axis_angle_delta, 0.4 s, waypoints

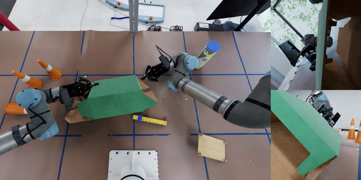R 548 -70 49, -43 89 -15, 90 44 2, 1. L 470 199 138, 32 -93 -18, -71 -11 -69, 4. Camera 188 -8 796, 35 -1 -94, -2 -100 1

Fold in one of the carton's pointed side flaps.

right position: -6.2 -0.3 0.8; rotation: 0.18 0.37 0.91 0.3; gripper: 0.0
left position: 0.0 0.0 0.0; gripper: 0.0
